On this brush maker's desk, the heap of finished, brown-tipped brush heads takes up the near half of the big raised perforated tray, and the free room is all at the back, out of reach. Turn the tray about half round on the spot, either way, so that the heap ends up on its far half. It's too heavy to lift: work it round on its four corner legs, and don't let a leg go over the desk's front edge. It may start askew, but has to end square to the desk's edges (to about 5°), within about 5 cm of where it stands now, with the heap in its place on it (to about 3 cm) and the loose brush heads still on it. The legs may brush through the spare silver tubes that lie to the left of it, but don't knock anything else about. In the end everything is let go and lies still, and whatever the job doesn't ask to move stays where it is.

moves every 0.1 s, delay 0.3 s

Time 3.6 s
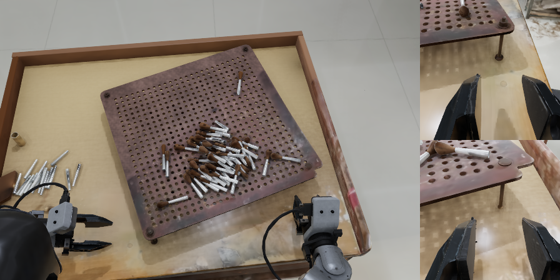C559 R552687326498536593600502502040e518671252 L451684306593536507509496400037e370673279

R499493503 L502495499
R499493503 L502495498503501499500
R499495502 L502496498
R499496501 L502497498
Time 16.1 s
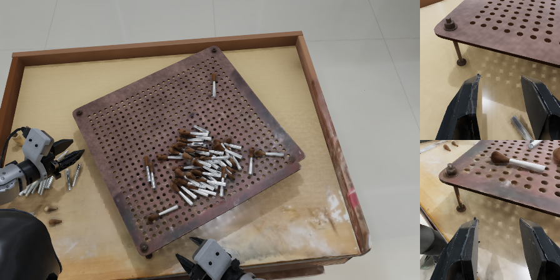C559 R485685299425533557560498580035e504670228 L423686360558536573579499438035e371647293

R487501492499497501500 L490496514501496500500
R490501493e499493495 L492496511501496500500
R491501493e500492495 L492496510501497499500
R491500494499498502500 L493495510501497499500
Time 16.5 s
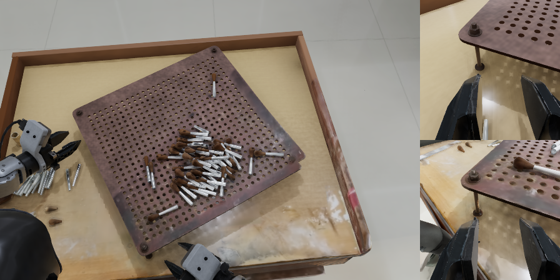C559 R480685296423534553556497583035e503669226 L420685365554536576582499443035e372647295

R490499495499498503500 L493495510501497500500
R491500495499498503500 L493496509501497500500
R493500495 L494496507
R496501496 L495496505
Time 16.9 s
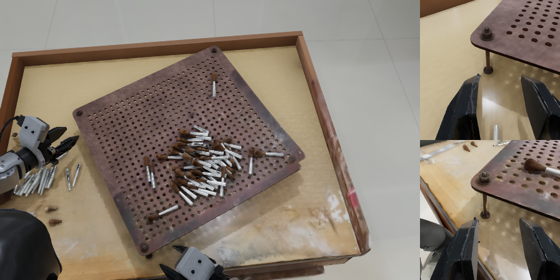C559 R478685295422534552555497584035e503667225 L419685367552536577583499445035e373647296

R497501496 L497497504
R497501497 L498497503
R498501497 L497497503
R498502497 L497497502
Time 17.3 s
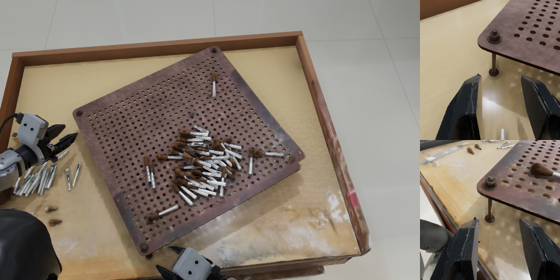C559 R477684295421533551554497584035e503667225 L418685369551536578584499446035e373647296

R498502498 L498498501
Re502496499 L499498501
Re502496499
hold
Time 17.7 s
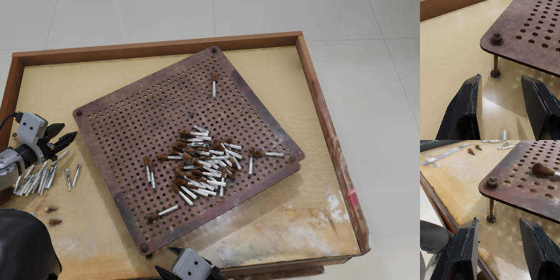C559 R476685294421533551554499584035e503667224 L418684369550535579584499446035e373647296

hold
hold
hold
R493508504 L504511510498499501500
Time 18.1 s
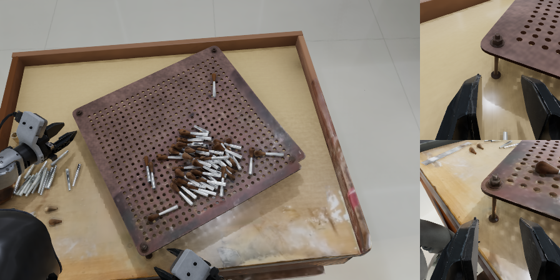C559 R476685294420533551554499584035e503666224 L418684369550535579584499446035e373647296

R486514507499500499500 L509518518496499502500
R485517507 L509521520496499502500
R485514506 L505516518497499502500
R486510505 L505511516
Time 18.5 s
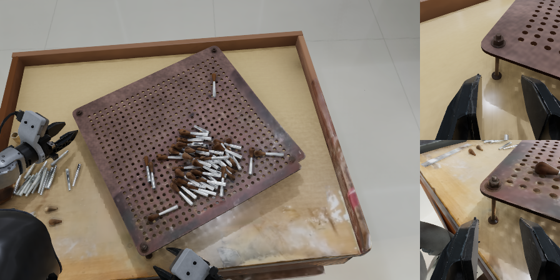C559 R475686295420532551554499584035e503667225 L419686371550536579584499446035e375648298

R487508505 L505510514
R489506504 L504508512498499501500
R491504503e505500504 L502507509
R492502502e506498503 L502505507
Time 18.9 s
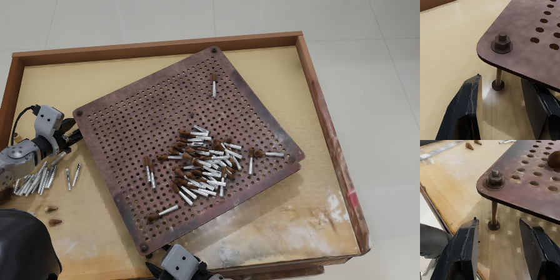C559 R470690298421534551554500584035e503670227 L422691377549540578585499447035e381651303

R492501502 L502501507
R493499502 L504501506e506508503
R493500502 L504500507e506508502
R493500502 L504499507
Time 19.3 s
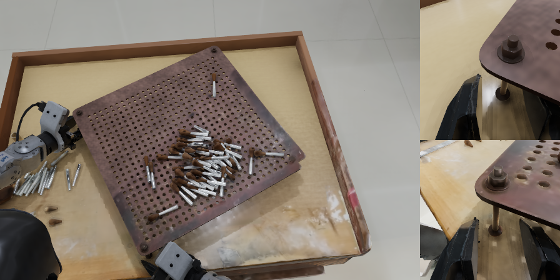C559 R468692299421534551555500584035e504671228 L424693381548541577585499447035e385654306

R494500502 L503500505
R496500501500499500475 L503499503501501501465
R498500500500499500475e505497501 L502498501501501500465
R498499499500499499486e505496501 L502499500501501501479
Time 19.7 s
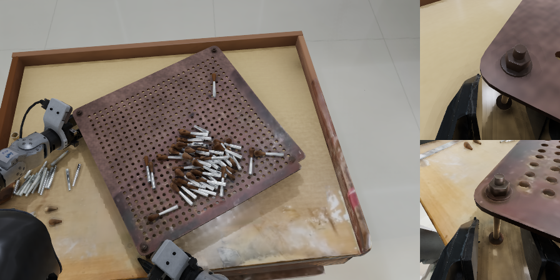C559 R466692300421534551555500584035e504672229 L425693383548542577586498448035e387655306

R498499499 L499499501501500501490
R498499499 L499499501501500501490
R498499499 L499499501501500501490
L498499501
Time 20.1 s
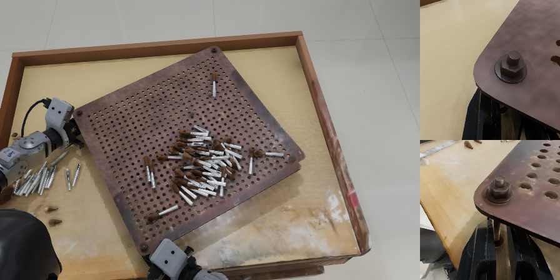C559 R466692300421534551554500584011e505671230 L426693383549542576585497447011e387656307

L499499501
L499499501
hold
hold
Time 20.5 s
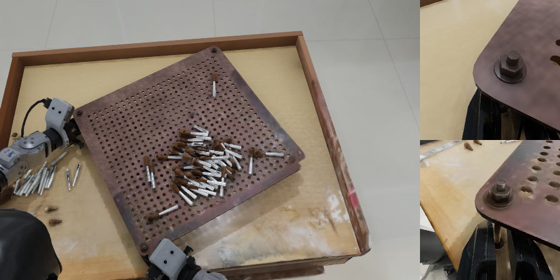C559 R465692300421534551554500584011e505671230 L426693383549542576585498447011e387656307

L499499501
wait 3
R502500501 L498500500
R504500502500501500500 L498501499
R507500504501502500500 L497502496499500501491
R510500506501503499500 L496504494
R512500508502505499500 L495506492498501501491
R515500511502506498500 L495507492
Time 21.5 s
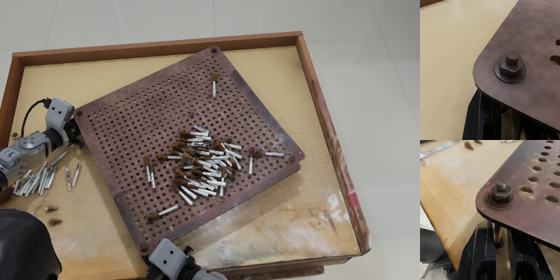C559 R466692300421535551554500584012e506671230 L426693383549542577585498447011e387656307

R518500512502507498500e505496502 L495508490497502501491
R520500513502508498500e506495502 L495509488497503501491
R522500514503509498500 L495510487496504501491
R521500515504509498500 L495510488497503501491
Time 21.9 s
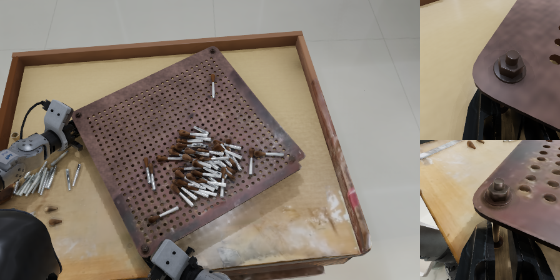C559 R467692299420535549552501585013e506671230 L425693381550542576584499446011e386655306

R521500513503508498500 L496509487497504501491
R521500511502508498500 L497509485497505501491
R521499509502508498500 L498509483497506501491
R521499509503508498500 L499508483497506501491
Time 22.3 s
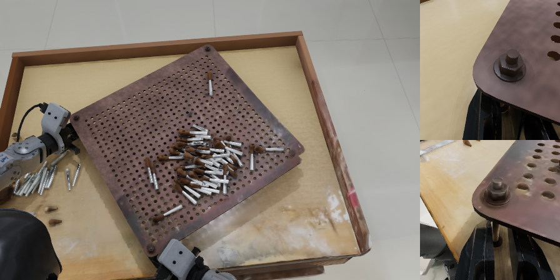C559 R470692300421535550554500584013e507669230 L424693378552542575583499444010e383654304

R521498509503507499500 L500508483497507500491
R521498510503507499500 L501508483497507500492
R522498510503507499500 L502507482497508500492
R522498510503507498500 L503507482497508500492
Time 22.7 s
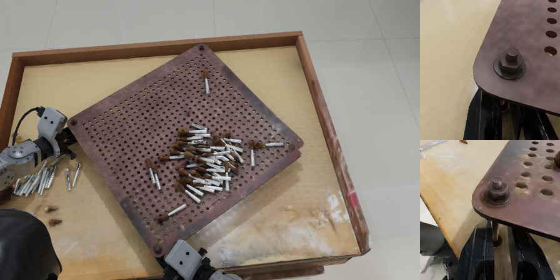C559 R473692299422535551555500584013e507668229 L424693375555542572580499440010e381654303

R522498509503507499500 L504506482497508500492
R522498509503508499500 L504506482497508499492
R522498509503508499500 L505506481497509499492
R522498509503508498500 L505505481497509499493
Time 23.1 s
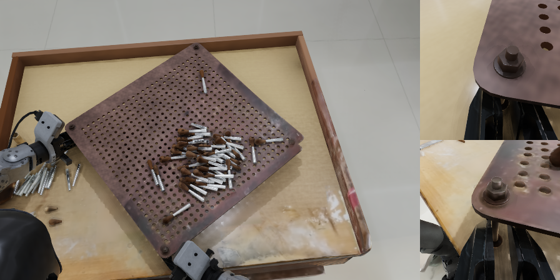C559 R477692299422535552555501583013e507668229 L423693371559543569576499435009e378653301

R523498510503507498500 L506505481497509499493
R523498510503507499500 L506505481497510499493
R523497510502507499500 L507505481497510499493
R524498509502508499500 L507504480497510499493
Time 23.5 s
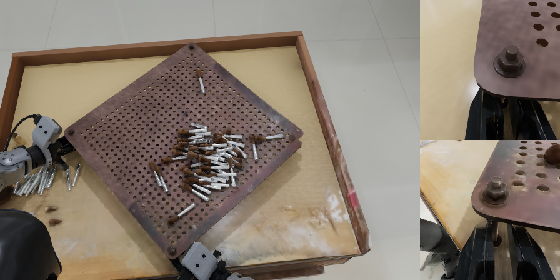C559 R481692299422535553556500583013e507667229 L424693367564543564571499430008e376652299

R524498510503508498500 L507504480497510498493
R524497511503508498500 L507504480497510498493
R524497511503508498500 L508504480497510498493
R525497511503508498500 L508503479497509498492
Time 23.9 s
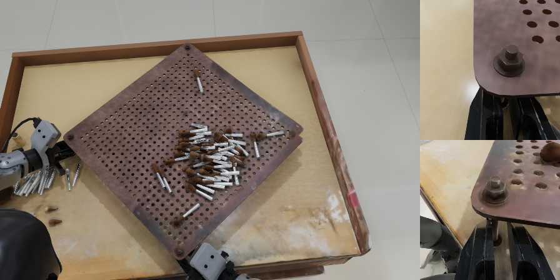C559 R484692298422534553557501582013e508667229 L424693363568543559566499425009e375652298

R525497512503509499500 L508503479497509498492
R525497512503508498500 L508503479497509498492
R525497512503508498500 L508503480497509498492
R525497512503508498500 L508503480497509498492
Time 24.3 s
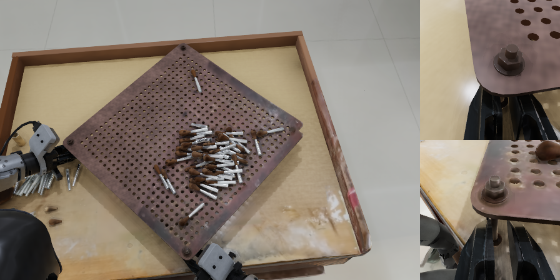C559 R488692298423534554558501582013e509667229 L425693360572543555561499421010e374651297

R525496511503509498487 L508503480497509498491
R525496511503509498487 L508503480497509498491
R526496512503509498492 L508503480497508498491
R524496512503508499492 L507503480497508499491
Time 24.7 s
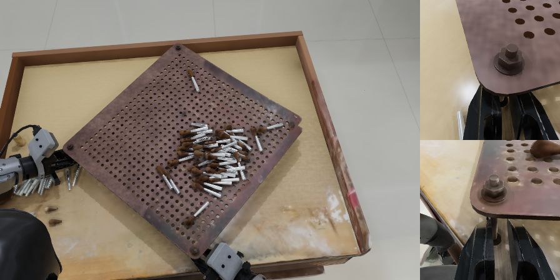C559 R492692299423535554558502581008e509667230 L425693356574543551557499418010e373651295

R525496512503509499492 L508503480497508498491
R526496513503510499492 L508503479497508498491
R527496514503511499492 L509503479497508498491
R527495514503511499492 L509503479497508498491
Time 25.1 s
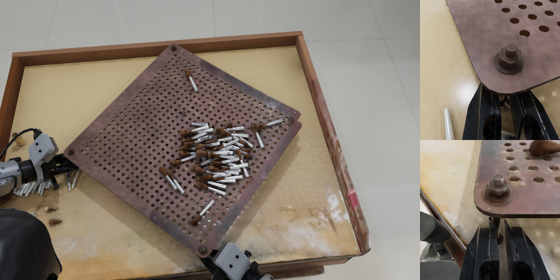C559 R495692299424535554558501581008e510667232 L426693353577543548553499415011e372650294

R525495514504510499492e506496505 L510503479497508498491
R524495514504510499492e507495505 L511503478496509498491
R523494514504510499492 L511503478496509498490
R521494514504510500492 L511503478496509498490
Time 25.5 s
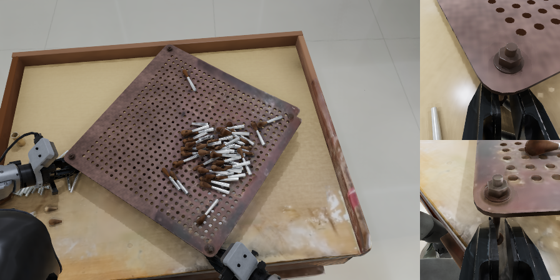C559 R499692299425535556560502580009e511667233 L427693350579543545550500413011e371650293

R521494514504510499492 L513502477496510497514
R520493514505509499491 L514502476496510497500
R519493514505509499491 L516502476496510497496
R519492514505508499491 L515502478497509497488
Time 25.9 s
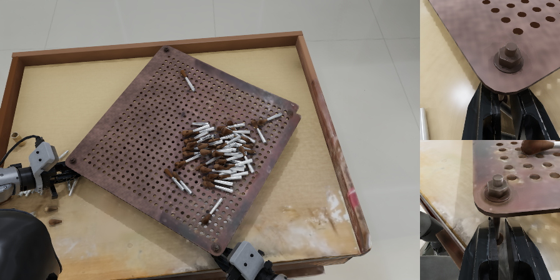C559 R501692300425534557561501579009e513666233 L428693347580543542547499412012e371650293

R519493514504508499491 L517503475496511497493
R518492514504508499491e506495506 L519503472495512497500
R517492514505508500491e506495505 L520503471495513497500
R516491514505507500491 L521503470495513497500
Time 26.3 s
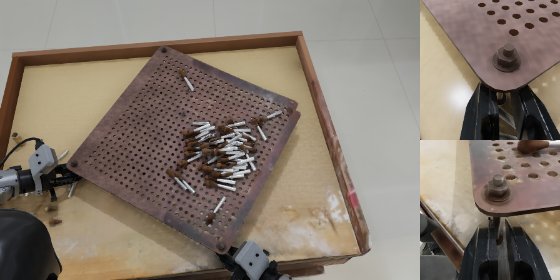C559 R504692301426534558562501578010e514666234 L429692345581542541545499411013e370649292

R517491515506507501491 L521503469495514497500
R518491516505508500491 L522503467495514496500
R519491516505508500491 L522503466495515496500
R518491516505507500491 L521504467495514497500
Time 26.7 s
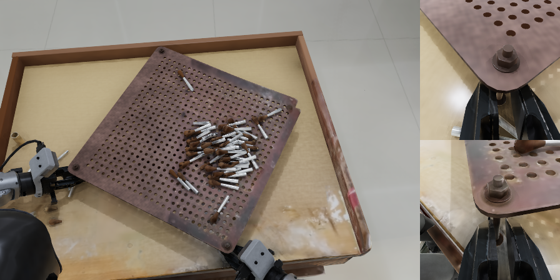C559 R507692301427535559564501577010e515665235 L430692343582542539543499410013e370649291

R519491516505507500490 L521504466494514497500
R519491516505508500490 L521504465494515497500
R520491516505508499490e507496509 L521504465494515497500
R520491516505508499490e507495509 L521504465494515497500
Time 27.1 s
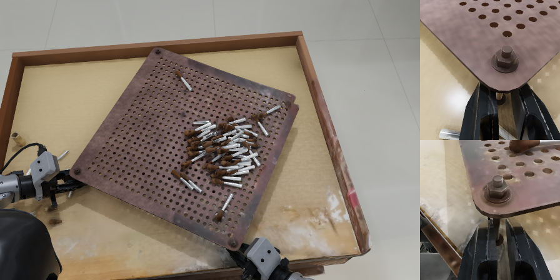C559 R510692303429534561565501576010e516665237 L431692340584541536540500408014e369649290

R520491517505507500490 L521504464494514497500
R519491517506507501490 L520504464494514497500
R519491517505507500490 L520505464494514497500
R518491516505507500490 L520505464494514497500
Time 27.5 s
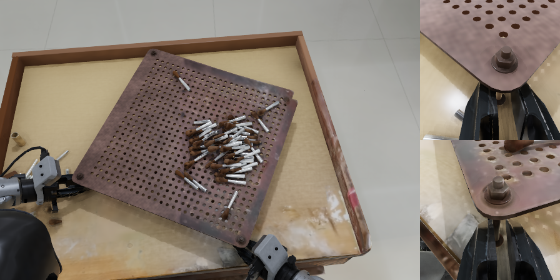C559 R514692304430535563567501574011e518664239 L433691337585541533536500407014e369648290

R517491516504507499490 L520505464494514497500
R517491517505507500490 L520505463494514498500
R517491517505507500490 L520505463493514498500
R517491517505507500490e506495511 L519505462493514498500
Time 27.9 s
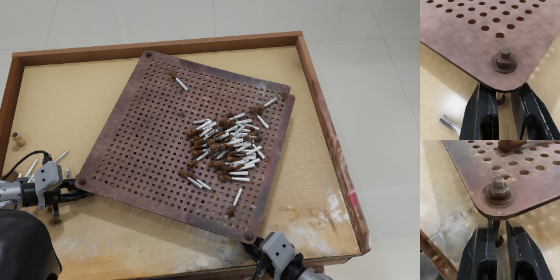C559 R517692306432534565569501572011e519664242 L435691334586541530532500405014e369648290

R516491516504506499490e506494510 L519505462493513498500
R515490516504506500490 L519505462493513498500
R515490516505506501490 L519505462493514497500
R515490517505506500490 L518505462493514497500
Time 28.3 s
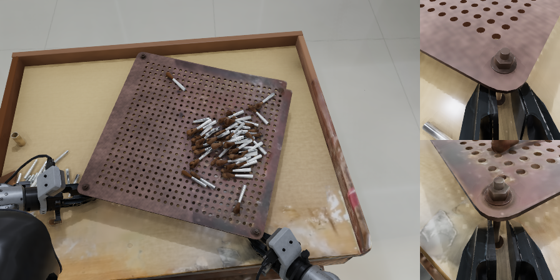C559 R521692308435534568572501569011e520664244 L437691331587541527529501404014e368648289

R515491517504506500490 L518505462493514498500
R514491517504506500490 L518505462493514498500
R514491517504506500490 L518505462493514498500
R513491516504505500490 L517505462493513498500
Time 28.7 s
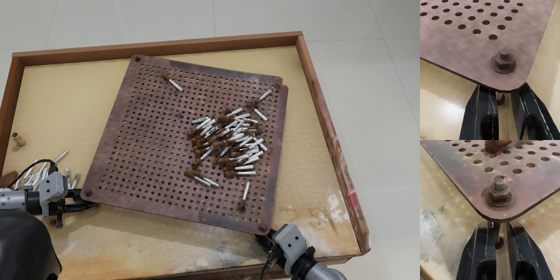C559 R524692311437534570575501567011e521664247 L439691327588540524526501403014e368648289

R513491516504505499490 L518505461493513498500
R512491517504505499490 L517505461493513498500
R512491517504505500490e504495511 L517505461493513498500
R512491517504505500490e504495512 L517505461493514498500
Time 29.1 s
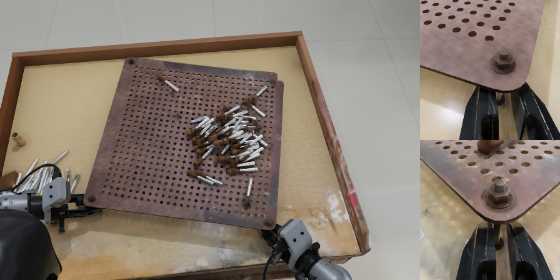C559 R528692314440534573577500563011e522664250 L442691323589540521522501403013e368648289

R511491517504506501490 L517505461492514498500
R510491517504506501490 L516505462492513498500
R510491517504506501490 L516505461492512498500
R510491517503505501490 L516505461492513499500
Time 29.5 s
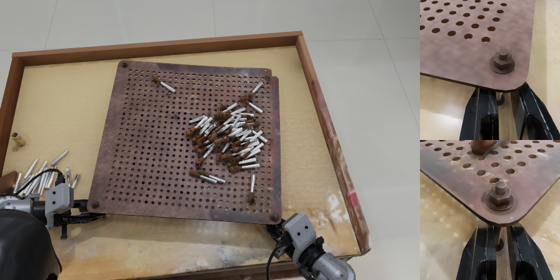C559 R531692317443534575580500560011e523663253 L444690320590540518519501402013e368648289

R510491517503505500490 L516505461492513499500
R509491517503505500490 L516505461493512499500
R508491517503505500490 L515504462493512498500
R508491517504505500490 L515504462493512498500
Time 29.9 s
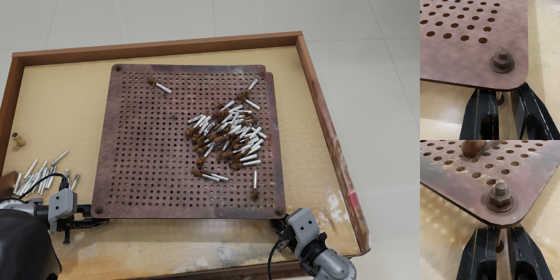C559 R533692320447534578582500557011e523664255 L446690317590540516517501401013e369648290

R508491517503505500490 L515504462492511498500
R508491517503506500490 L514504463492511499500
R508491517503506501490 L514503463492510499500
R507491517504506501490 L513503463492510499500
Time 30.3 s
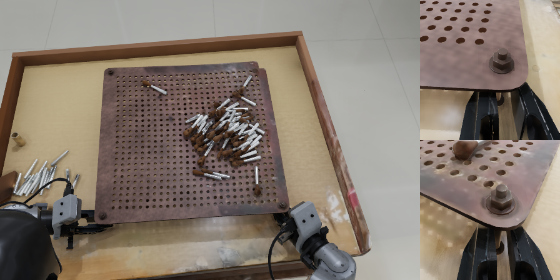C559 R535692324450534580585500553011e523664258 L449690314591540514515501401013e369649291

R507491518504506501490 L514503464493510498500
R507491517503506501490 L514503464493510498500
R507491518503506501491 L514503464493510498500
R506491517503506500491 L513503464492510499500
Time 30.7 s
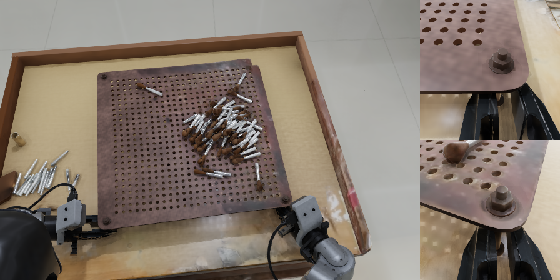C559 R537692327455534582588500548010e523664260 L451691311591540514514501401013e370650292

R506491518503506500491 L513502465492510499500
R506491517503505501491 L513503465492509499500
R505491518504505501491 L513502465492509499500
R506491517504506501491 L513502465492509499500
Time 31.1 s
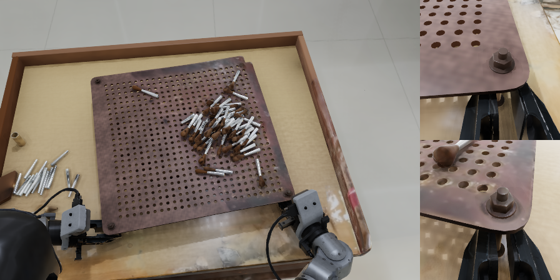C559 R539692331461534585591500542009e523664262 L454691308591540513514501401013e371651293

R506490517504506500492 L512502466492509499500
R505490518503507501492 L512502466492509499500
R504490519504507501492 L512502467492509499500
R504490519504507501492 L512502467492508499500
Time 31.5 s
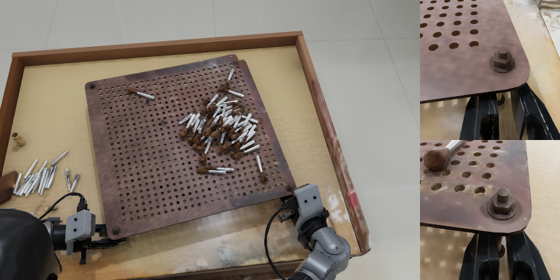C559 R541693335465534587593500537008e523665264 L457691306591540513514501401013e372652295

R504490519504506501493 L512502467492508499500
R504490519504507500493 L513501467492509499500
R505490519504507500492 L513501466492509499500
R505489518504507500492 L513501466492509499500
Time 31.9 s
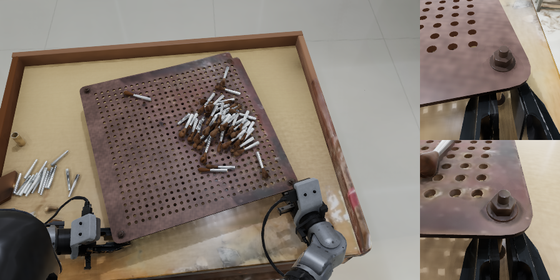C559 R542693339471534589595500531008e523665265 L459691305591540514515502401013e374653297

R504489519504507501492 L513501466492509498500
R504489519504507501492 L513501466492509498500
R504489519504506501492 L513501467492509499500
R503489519504506501491 L512501467492509499500
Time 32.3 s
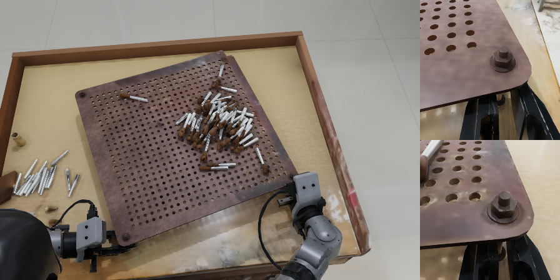C559 R543693342476535591597500525009e522665267 L462691303590540515516502401013e376654299

R503489518505504500491 L512501467492509499500
R502489517505503500491 L511501468492509499500
R502489516504502500491 L511501468492509499500
R502489515504502500491 L510501468492509499500
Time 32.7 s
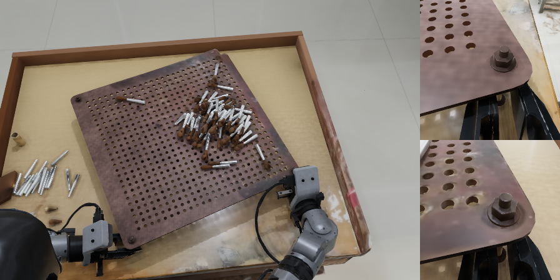C559 R544693346482535592598500519010e522665269 L465691302590540516517501401013e379656301

R502489514504502500491 L510500469493509499500e511503507
R502489514504501501491 L510501469492509499500e511503507
R501489513504501500490 L508501469492510499500
R501489511505501500490 L506500470492510498500
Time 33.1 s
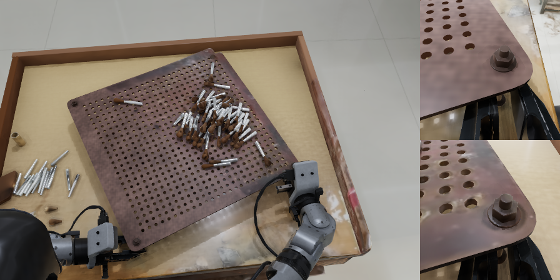C559 R545693349484535592599500517010e521665272 L467691301590540517518501402013e382657303

R500489508505501500490 L504500471493510499500
R500489508505501500490 L504500471493510499500
R500489508504501500490 L504500471493510499500
R500489508504501500490 L504500471493510499500
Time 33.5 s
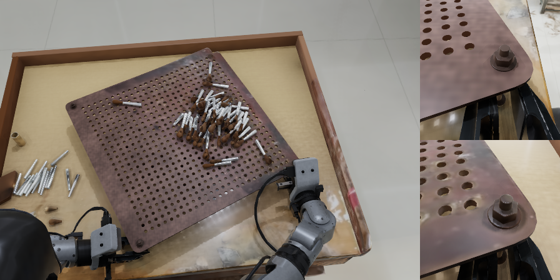C559 R545693350484535592599501517010e521665274 L468691301590540517518501402013e384657304

R500489508504501500490 L504500471493510499500
R500489508505501500490 L504500471493510499500
R500489508505501500490 L504500471493510499500
R501495503502501500526 L502500486496505499523
R502500499500501500526 L500500500500500500523
R504496484499500500520 L485497505501498500513
R506489472 L471494507501497500500
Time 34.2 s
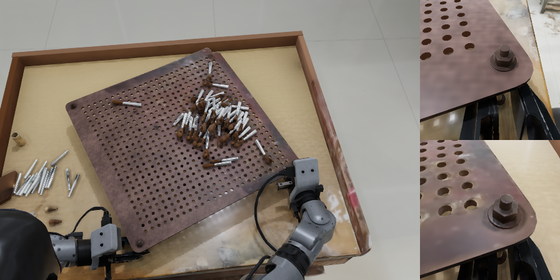C559 R545693350484534593599500517015e521665272 L469691300590540515516500401023e383656304

R506478470504500500500 L464491498
R495475475506499501500 L469494501498502498500
R487474478507498501500 L474495507497503498500
R481472480508497500500 L476497515497503498500
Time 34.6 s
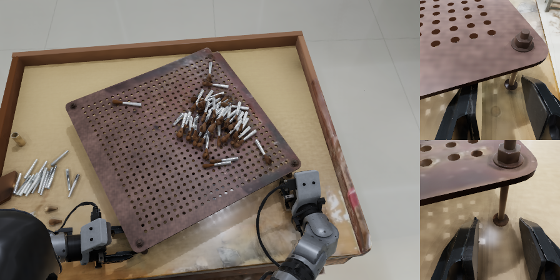C559 R545696341483540590598501518035e522665266 L461690304589541521522503403036e378654300

R488473493509498500500 L485500509497502499500
R485474495508498499500 L486500511496502498500
R482479490507498499500 L485500516496501498500
R474481484506497499500 L478499527497499498500
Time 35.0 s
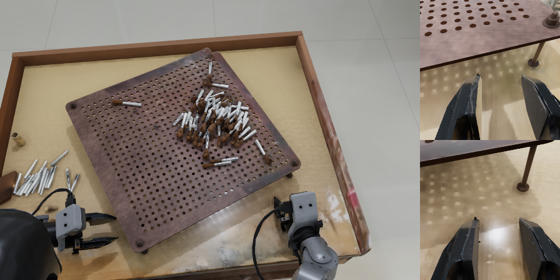C559 R539694329479540589597503522035e523661251 L450688312589540523524503403036e369647290

R484480494507498499500 L487500516497500498500
R483480495507497499500 L486500518497498499500
R481483491505497499500 L484499521497497499500
R474484485505495499500 L479499529497495498500
